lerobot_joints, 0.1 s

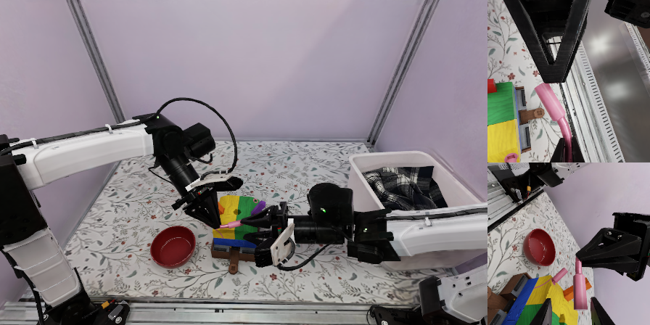R joints 68 79 39 24 -12 -68, 125 7 207, 17 95 -26, 46 16 87, 36. L joints -45 98 88 -75 47 51, 138 82 212, -48 -55 -68, -88 29 39, 7. Camera -172 9 649, 77 2 -64, 2 -100 -1
{"right_j1.pos": 67.5, "right_j2.pos": 79.0, "right_j3.pos": 38.8, "right_j4.pos": 23.8, "right_j5.pos": -11.9, "right_j6.pos": -67.5, "right_grip.pos": 39, "left_j1.pos": -44.8, "left_j2.pos": 98.5, "left_j3.pos": 88.1, "left_j4.pos": -75.3, "left_j5.pos": 47.4, "left_j6.pos": 51.1, "left_grip.pos": 8}

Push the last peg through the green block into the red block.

{"right_j1.pos": 68.1, "right_j2.pos": 81.0, "right_j3.pos": 40.5, "right_j4.pos": 25.7, "right_j5.pos": -10.3, "right_j6.pos": -67.3, "right_grip.pos": 38, "left_j1.pos": -44.8, "left_j2.pos": 98.5, "left_j3.pos": 88.1, "left_j4.pos": -75.3, "left_j5.pos": 47.4, "left_j6.pos": 51.1, "left_grip.pos": 0}
